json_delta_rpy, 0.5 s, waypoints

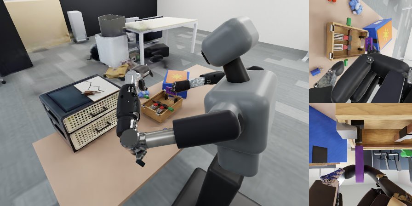R 415 -188 118, 90 -3 -44, 4 100 1, 9, tips 23 32 157, 9 50 147, -2 34 79, -16 33 80, -26 24 71. L 403 54 281, 19 -68 -71, 7 -71 70, 60, tips -23 2 164, -11 75 149, 2 34 81, 17 33 81, 27 23 72. Camera -56 613 679, 49 -64 -59, -80 -61 0

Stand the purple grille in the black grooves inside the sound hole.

{"right": {"position": {"x": -1.6, "y": -2.0, "z": -7.7}, "rotation": {"roll": 0.1, "pitch": -0.5, "yaw": -0.7}, "grip": 0.00, "index": {"index_x": 0.0, "index_y": -0.1, "index_z": 0.0}}, "left": {"position": {"x": -0.1, "y": -0.1, "z": 0.0}, "grip": 0.64, "thumb": {"thumb_x": 0.0, "thumb_y": 0.4, "thumb_z": 0.0}, "index": {"index_x": 0.0, "index_y": -0.2, "index_z": 0.0}, "middle": {"middle_x": 0.0, "middle_y": 0.0, "middle_z": -0.1}}}
